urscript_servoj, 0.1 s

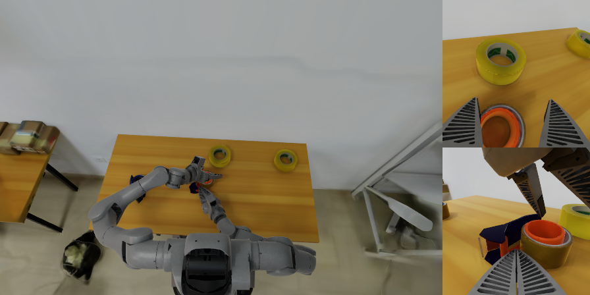R joints -70 -44 -66 -123 31 -9 -40, 420 73 18, 81 46 -37, 50 -87 0, 0. L joints 35 56 50 -125 -103 46 41, 499 12 76, 45 -46 -76, -50 -84 21, 118. Camera -127 -32 1378, 52 0 -86, 1 -100 1
servoj([-1.2202, -0.7639, -1.1469, -2.1403, 0.5343, -0.1524, -0.6912]) # right
rq_move(255) # right
servoj([0.6182, 0.9697, 0.8797, -2.1747, -1.7990, 0.8005, 0.7079]) # left
rq_move(4) # left

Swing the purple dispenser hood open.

servoj([-1.2200, -0.7661, -1.1467, -2.1402, 0.5387, -0.1574, -0.6900]) # right
servoj([0.6454, 1.0118, 0.8624, -2.1958, -1.8108, 0.7778, 0.7061]) # left
rq_move(0) # left
